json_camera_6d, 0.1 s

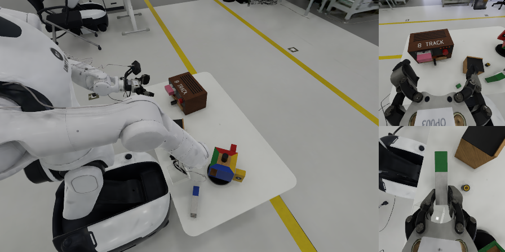R -71 131 921, -39 7 92, 80 -48 37, 28. L -200 -213 991, 91 -4 40, 29 75 -59, 120. Camera 865, 0 -62 -78
{"right": {"position": [-0.071, 0.131, 0.921], "rotation": [-0.467, -0.875, -0.130, 0.796, -0.480, 0.370], "gripper": 0.028}, "left": {"position": [-0.200, -0.213, 0.991], "rotation": [0.279, -0.662, -0.696, 0.292, 0.749, -0.595], "gripper": 0.120}}

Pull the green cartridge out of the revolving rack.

{"right": {"position": [-0.073, 0.133, 0.922], "rotation": [-0.469, -0.874, -0.129, 0.792, -0.481, 0.376], "gripper": 0.012}, "left": {"position": [-0.200, -0.213, 0.991], "rotation": [0.279, -0.662, -0.695, 0.292, 0.749, -0.595], "gripper": 0.120}}
